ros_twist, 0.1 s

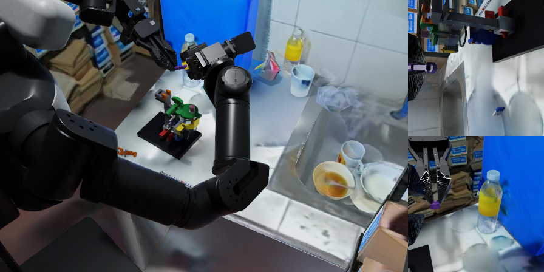R 500 12 260, 28 69 -67, -11 -67 -73, 21. L 516 91 198, 2 -87 -49, 100 3 -1, 6. Camera -143 -708 1068, 46 46 -76, 71 -70 0

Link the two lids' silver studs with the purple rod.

right_twist: {linear: {x: 0.014, y: 0.009, z: 0.009}, angular: {x: 0.03, y: -0.12, z: 0.13}}
right_gripper: {position: 0.020}
left_twist: {linear: {x: 0.006, y: -0.012, z: 0.022}, angular: {x: -0.12, y: -0.03, z: -0.04}}
left_gripper: {position: 0.000}
